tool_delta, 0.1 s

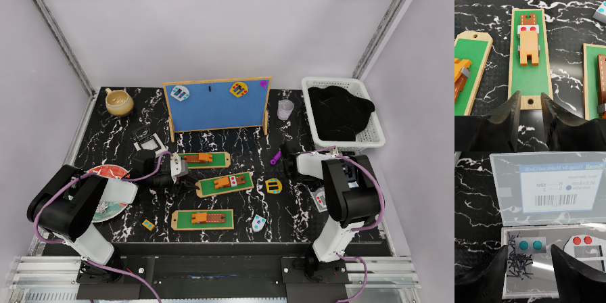R 361 856 433, 84 49 21, 24 0 -97, 49. L -93 831 396, 94 30 18, 19 1 -98, 22. Camera 889, 2 84 54, 100 -2 0

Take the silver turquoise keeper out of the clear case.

R500501501500502499499 L500500500500500500499
